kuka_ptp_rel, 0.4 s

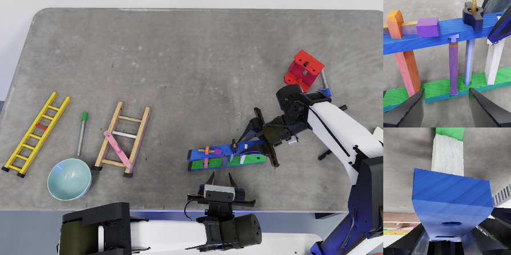R joints 12 104 71 -57 -47 93, 290 -114 98, -18 70 -69, -98 -18 7, 26. L joints -82 113 61 -9 -62 -58, 214 -60 76, 90 -8 -44, -9 -100 0, 38. Camera 13 15 839, 41 1 -91, 2 -100 0

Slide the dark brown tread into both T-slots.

R: PTP_REL {A1 -0.13, A2 -3.61, A3 -5.38, A4 5.69, A5 -0.47, A6 0.43}
R: GRIP(0.3)
L: PTP_REL {A1 -0.02, A2 0.05, A3 0.01, A4 0.30, A5 -0.10, A6 -0.13}
L: GRIP(39.2)
